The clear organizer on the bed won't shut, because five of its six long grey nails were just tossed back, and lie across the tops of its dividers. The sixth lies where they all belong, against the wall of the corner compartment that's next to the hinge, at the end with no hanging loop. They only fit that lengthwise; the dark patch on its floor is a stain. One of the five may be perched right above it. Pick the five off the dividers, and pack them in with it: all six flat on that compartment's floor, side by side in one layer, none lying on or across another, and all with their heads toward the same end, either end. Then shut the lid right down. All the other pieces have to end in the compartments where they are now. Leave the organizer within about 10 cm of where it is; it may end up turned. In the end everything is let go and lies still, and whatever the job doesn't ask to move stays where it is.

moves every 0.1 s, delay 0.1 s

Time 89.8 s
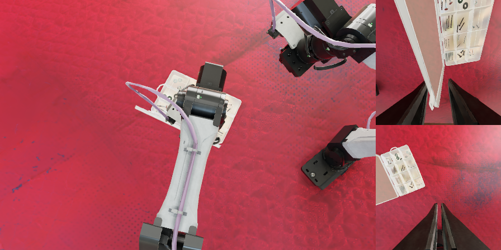C573 R561672344478593530574496567006 L511692302505600505556493583035

L507498508500497501500
L507498508501497500500
L507497508
L505497504501498500500
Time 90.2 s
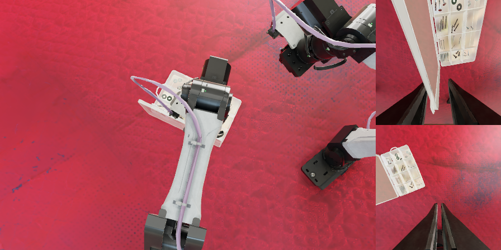C573 R561672344478593530574496567006 L513692306506600506555492583035

L506497505
L506499504501498500500
L507500506502498499500
L507501506
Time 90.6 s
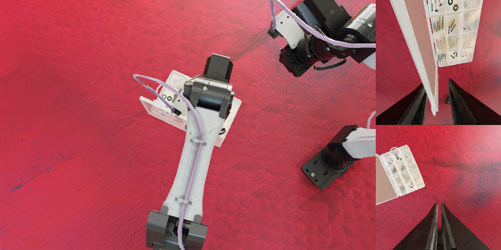C573 R561672344478593530574496567006 L515692308506600508555490583035

L506500505
L505500503
L504498502
L503496501
